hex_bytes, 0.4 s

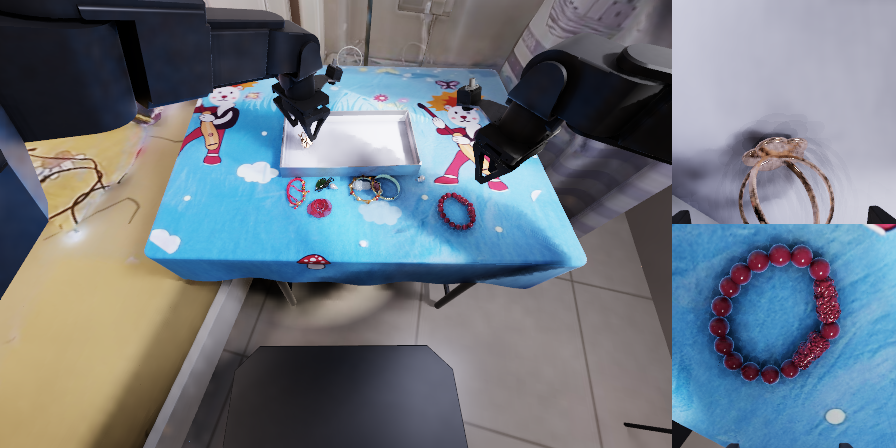R 254 346 298, 0 100 0, 82 0 58, 30. L -70 415 481, -2 100 0, 69 2 -72, 58. Base. Camera 469, 0 87 50, 100 0 0

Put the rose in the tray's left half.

800800800800800800B5376D9296A57C981C98665C800800800
